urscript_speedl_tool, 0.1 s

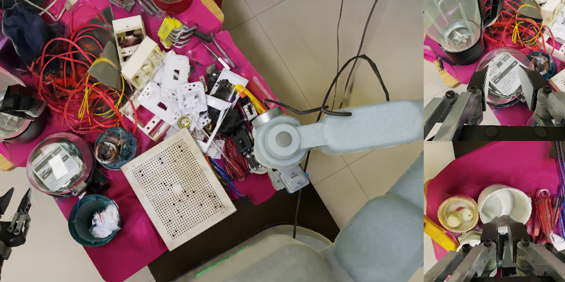R 121 999 100, -1 100 1, -88 0 -47, 11. L -380 818 13, 3 64 76, 100 0 -4, 33. Camera 1060, 0 99 14, 100 0 0

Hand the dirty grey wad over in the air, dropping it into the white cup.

speedl(in_tool([0.022, 0.007, 0.070, -0.02, 0.05, 0.01]), a=5) # right
rq_move(234) # right
speedl(in_tool([0.000, 0.000, 0.000, 0.00, 0.00, 0.00]), a=5) # left
rq_move(171) # left
